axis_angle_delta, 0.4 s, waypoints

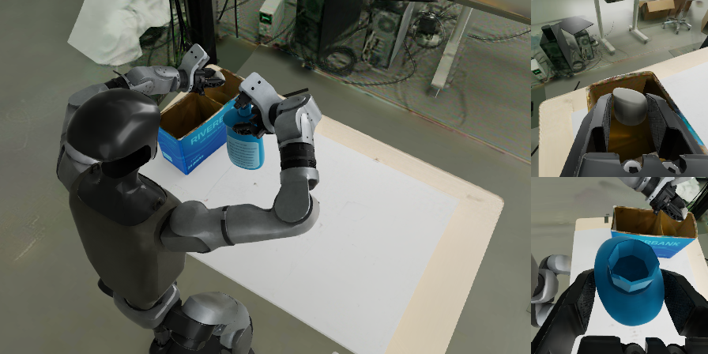R 271 -73 330, 8 78 -63, 100 -9 1, 56. L 461 133 195, 82 -38 -43, -43 -90 -2, 31. Camera -276 -453 1083, 49 29 -82, 52 -85 0

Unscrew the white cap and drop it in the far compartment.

right position: 0.0 0.0 0.0; rotation: 0.84 -0.44 0.32 0.1; gripper: 1.9
left position: 0.0 -0.1 0.0; rotation: -0.54 0.84 0.03 0.4; gripper: 5.1
